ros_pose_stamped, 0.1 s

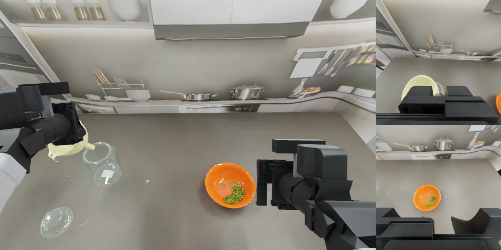R 338 -230 222, 73 -2 -68, -3 -100 0, 74. L 490 280 283, 86 -1 -51, 2 -100 5, 4. Camera 94 -16 694, 72 0 -69, -1 -100 0
right_pose: {position: {x: 0.3384, y: -0.2305, z: 0.2222}, orientation: {x: 0.917, y: -0.013, z: 0.398, w: 0.007}}
right_gripper: {position: 0.0740}
left_pose: {position: {x: 0.4903, y: 0.2797, z: 0.2831}, orientation: {x: 0.868, y: 0.020, z: 0.496, w: 0.019}}
left_gripper: {position: 0.0040}

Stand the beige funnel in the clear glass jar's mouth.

right_pose: {position: {x: 0.3383, y: -0.2305, z: 0.2220}, orientation: {x: 0.918, y: -0.013, z: 0.397, w: 0.008}}
left_pose: {position: {x: 0.4995, y: 0.2748, z: 0.2595}, orientation: {x: 0.872, y: 0.020, z: 0.490, w: 0.006}}
left_gripper: {position: 0.0000}
